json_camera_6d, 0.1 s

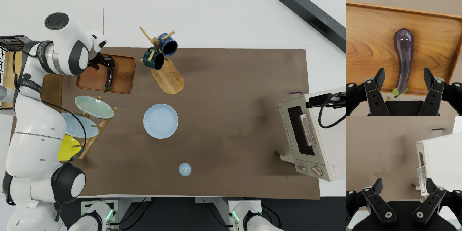R 490 -33 538, 1 12 99, 100 2 -1, 87. L -345 -241 815, 0 12 99, 100 1 0, 71. Camera 866, 0 -12 -99
{"right": {"position": [0.490, -0.033, 0.538], "rotation": [0.020, -0.992, 0.124, 1.000, 0.019, -0.008], "gripper": 0.087}, "left": {"position": [-0.345, -0.241, 0.815], "rotation": [0.014, -0.993, 0.117, 1.000, 0.014, -0.001], "gripper": 0.071}}

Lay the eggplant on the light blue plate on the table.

{"right": {"position": [0.490, -0.033, 0.538], "rotation": [0.020, -0.992, 0.124, 1.000, 0.019, -0.008], "gripper": 0.088}, "left": {"position": [-0.344, -0.241, 0.819], "rotation": [0.013, -0.993, 0.118, 1.000, 0.013, -0.004], "gripper": 0.071}}
